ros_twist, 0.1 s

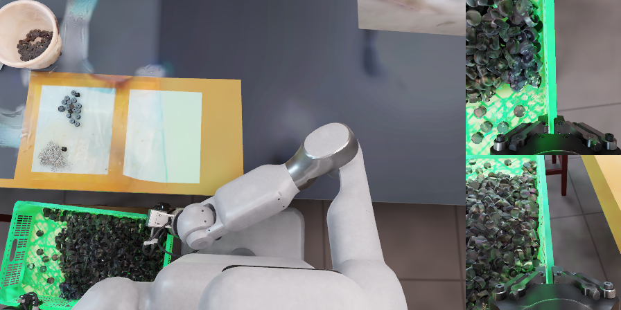R 157 287 -100, 5 60 -80, 100 -9 -1, 6. L -103 575 -113, 2 10 -99, -100 9 -1, 5. Camera 158 8 1032, 17 3 -99, 5 -100 -2

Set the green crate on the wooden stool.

right_twist: {linear: {x: 0.000, y: 0.020, z: -0.180}, angular: {x: -0.03, y: 0.00, z: -0.05}}
right_gripper: {position: 0.000}
left_twist: {linear: {x: 0.017, y: 0.031, z: -0.183}, angular: {x: 0.01, y: -0.02, z: -0.01}}
left_gripper: {position: 0.000}
